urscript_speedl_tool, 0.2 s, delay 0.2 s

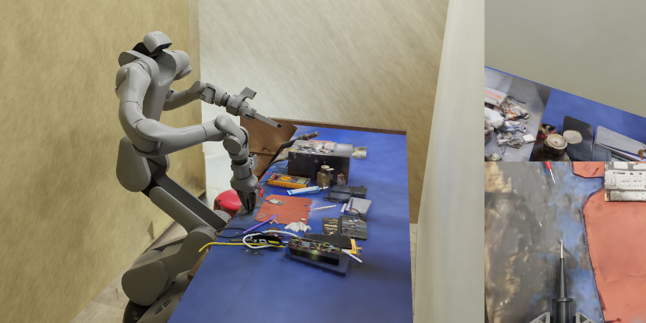R 32 806 1684, 16 94 31, 91 -1 -42, 13. L 153 560 1997, 88 37 -29, -19 -30 -94, 119. Camera 825, 0 34 94, 100 0 0

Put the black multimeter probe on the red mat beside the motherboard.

speedl(in_tool([0.060, 0.061, -0.080, 0.00, 0.00, 0.00]), a=5) # right
rq_move(255) # right
speedl(in_tool([0.000, 0.000, 0.000, 0.00, 0.00, 0.00]), a=5) # left
rq_move(2) # left
